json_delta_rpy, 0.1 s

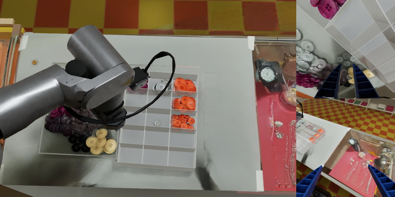R 239 -410 223, 73 32 -61, 39 -92 -1, 102. L 403 105 28, -7 8 -99, -77 -64 0, 24. Camera 126 19 888, 35 -2 -93, -6 -100 0

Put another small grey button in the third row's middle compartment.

{"left": {"position": {"x": -0.2, "y": 0.3, "z": -3.5}, "grip": 0.23}}
